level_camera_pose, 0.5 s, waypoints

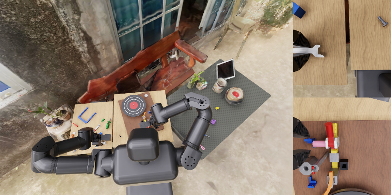R 32 1173 401, -9 98 19, -33 -21 92, 22. L -408 1271 269, 2 100 1, 3 1 -100, 10. Camera 1300, -2 87 49, 100 2 0
R508793350491598519467479592022 L398818317502600501503501400010

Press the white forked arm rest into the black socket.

L398810318502600501503501400000
